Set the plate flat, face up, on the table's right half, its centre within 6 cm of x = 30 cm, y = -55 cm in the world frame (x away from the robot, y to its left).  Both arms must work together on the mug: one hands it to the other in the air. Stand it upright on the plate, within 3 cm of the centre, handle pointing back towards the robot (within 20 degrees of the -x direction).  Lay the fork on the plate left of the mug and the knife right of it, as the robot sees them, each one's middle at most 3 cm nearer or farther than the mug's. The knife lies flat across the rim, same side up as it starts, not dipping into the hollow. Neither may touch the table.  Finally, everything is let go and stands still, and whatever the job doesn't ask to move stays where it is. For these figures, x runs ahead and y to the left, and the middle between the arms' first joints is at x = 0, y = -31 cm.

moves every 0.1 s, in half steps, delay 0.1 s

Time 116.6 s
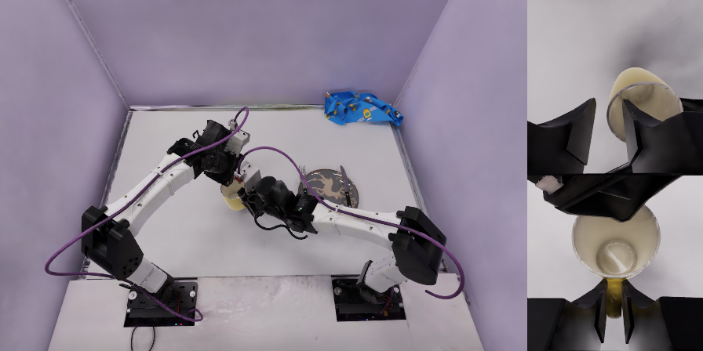C558 R490700350435552555564498577015 L477694366528586543584500446030

R481454520509504514490 L480460494503498501500
R482454519509504514490 L472438496506498499500
R481454520509504514490 L441438477508500498500
R481454520507504515490 L411452455508500498500
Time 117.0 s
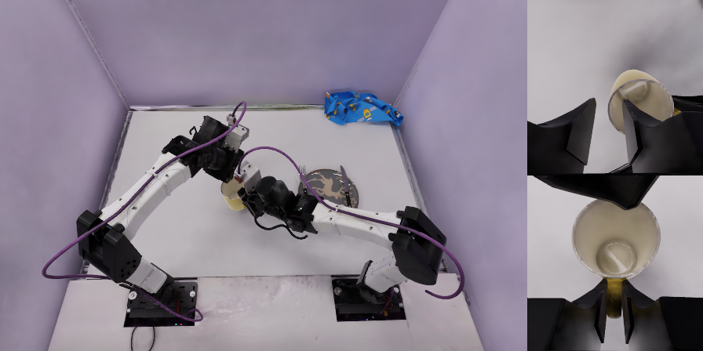C558 R490701351435553555564498577015 L478689367530584546584499446030

R498454521509510514490 L375476434506500499500
R515452524509514514490 L363502418503502503500
R559452528509528516490 L387524427496506506500
R599452529511540515490 L420534442493508508500
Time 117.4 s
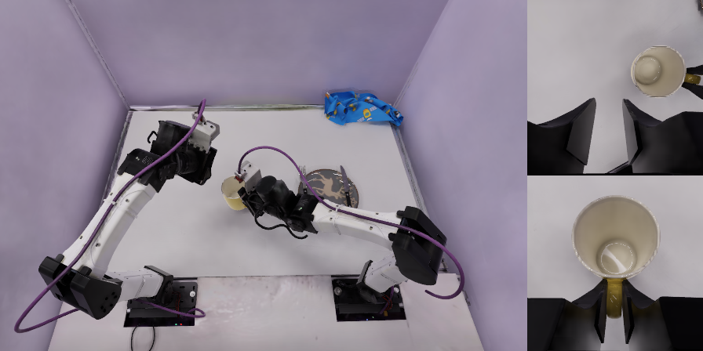C558 R491700351436552556565498576015 L461676360534574559587500450030

R632454529510550513490 L459542464486510509500
R640456532512556512490 L479550474482510508500
R641464534509556509490 L487548482480508509500
R646476530507558506490 L488546484482504508500
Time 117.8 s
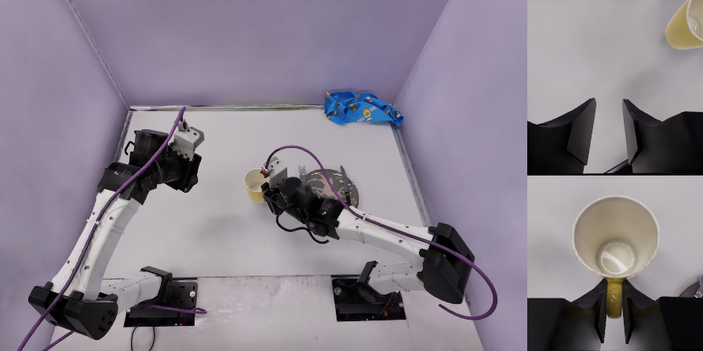C558 R509696354446548570578498562015 L455675356536572560585501448030

R649482528506556504490 L486546484483502510500
R650486525506556504490 L484544485483502510500
R651488523506556504490 L485544487483502510500
R649488522505556502490 L485544487483502510500
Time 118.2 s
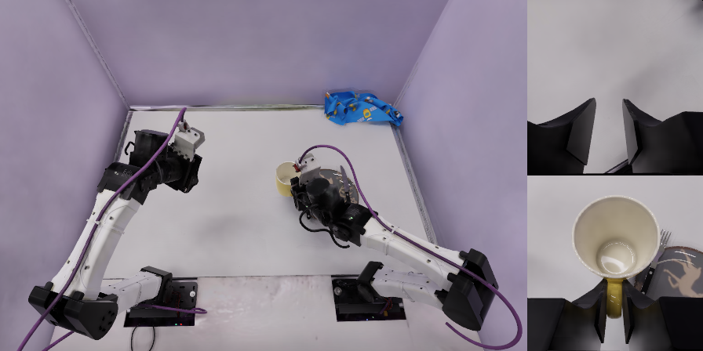C558 R531694357465545582591498541015 L455675356537572559585501447030

R646492521505554502490 L485544487482502508500
R643494518504552500490 L485544487482500508500
R621510515503544501490 L485544487482500508500
R599520509503536501490 L485544487482500508500
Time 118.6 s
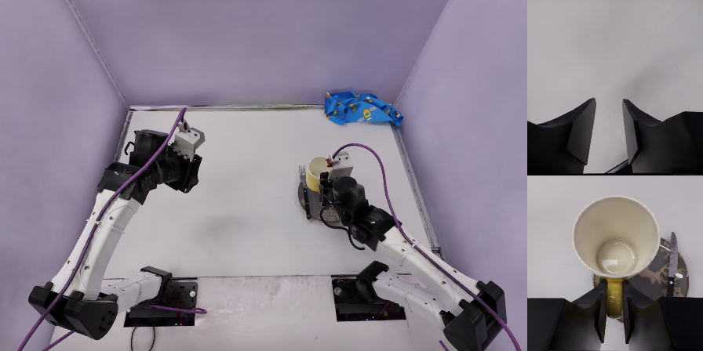C558 R553693360486544589599498516015 L455675356537572559585501447030

R560540506503524501490 L485544487482500508500
R531552505503514501490 L485544487482500508500
R509540509508508503490 L485544487482500508500
R500518515511506506490 L485544487483500510500
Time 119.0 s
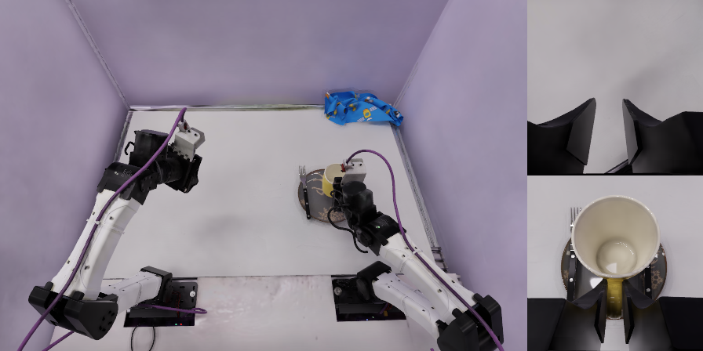C558 R563703359498548588600496505015 L455675356537572559585501447030

R497492521517506508490 L487540486484502509500
R496476524517506508490 L491530491488502508500
R497472521517506508490 L493518494494500505500
R499476518514506507490 L494516496493500503500
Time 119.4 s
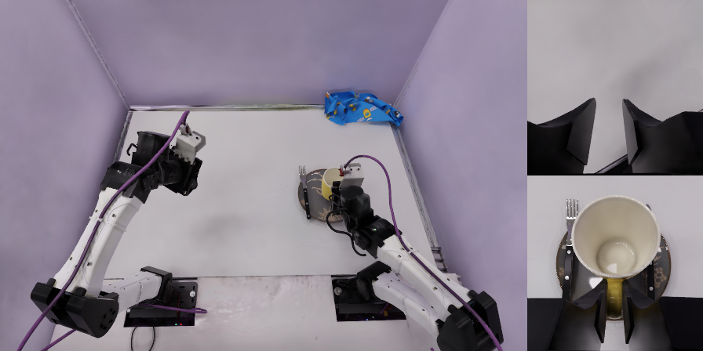C558 R563706359497548588600496505015 L454679354535575555584500446030

R500478515511506506490 L494516496495500503500
R500480513511506504490 L494516496495500503500
R500482513511506504490 L494516496495500503500
R500480513511506504490 L496512495495500504500
